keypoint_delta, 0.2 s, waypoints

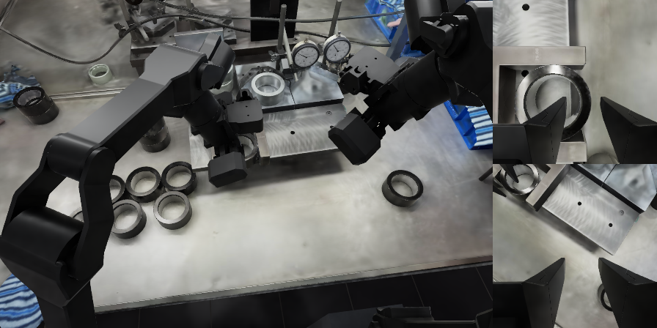R 177 400 328, -23 91 33, 72 -7 69, 33. L -20 508 344, 38 92 3, 13 -2 -99, 34. Camera 632, -1 84 54, 100 1 0

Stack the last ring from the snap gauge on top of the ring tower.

R500500500497501497504500503 L502505499500499501500500501
